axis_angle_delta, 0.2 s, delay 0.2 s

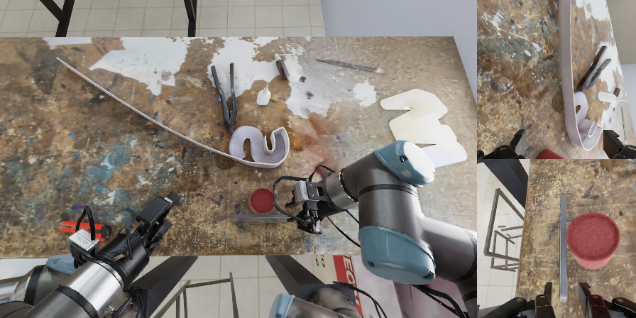R 289 -189 107, -23 35 -91, 97 1 -25, 34. L 301 106 203, 60 -35 -72, 62 -36 69, 88. Camera 294 -38 682, 25 -1 -97, -1 -100 1

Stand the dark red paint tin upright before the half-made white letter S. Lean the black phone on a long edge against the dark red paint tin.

right position: 0.3 -0.5 1.3; rotation: -0.49 -0.80 -0.36 0.1; gripper: 3.4
left position: 0.0 0.0 0.0
